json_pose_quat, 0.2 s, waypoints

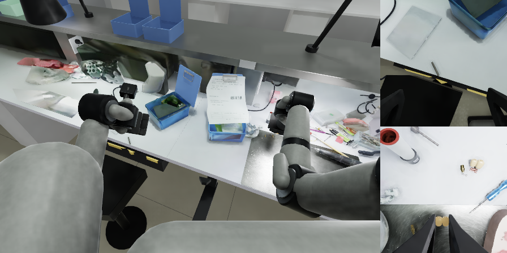R 592 -302 33, 38 -15 -91, -38 -92 -1, 15. L 510 263 160, 61 10 -79, -6 -98 -18, 89. Base. Camera 65 61 605, 70 0 -72, 0 -100 0
{"right": {"position": [0.592, -0.302, 0.033], "rotation": [0.035, 0.959, -0.192, 0.204], "gripper": 0.015}, "left": {"position": [0.510, 0.263, 0.160], "rotation": [0.076, -0.943, 0.060, -0.319], "gripper": 0.089}, "base": [0.000, 0.000, 0.000]}

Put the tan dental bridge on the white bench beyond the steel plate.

{"right": {"position": [0.614, -0.300, 0.034], "rotation": [0.027, 0.960, -0.189, 0.207], "gripper": 0.009}, "left": {"rotation": [0.075, -0.943, 0.060, -0.319]}}
